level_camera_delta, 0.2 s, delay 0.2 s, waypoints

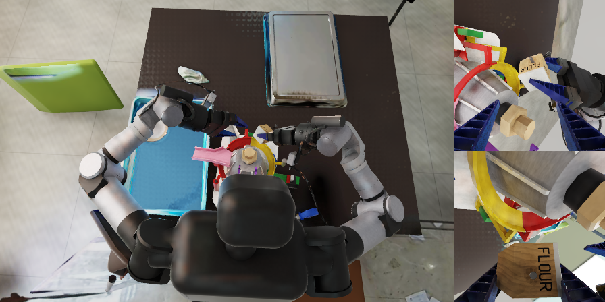R 130 1065 469, -67 70 27, -73 -54 -41, 62. L 36 1008 460, 81 59 7, 59 -81 6, 73. Camera 1341, -1 94 35, 100 1 0

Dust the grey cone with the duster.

R486495501502503506459 L502501503488485496501
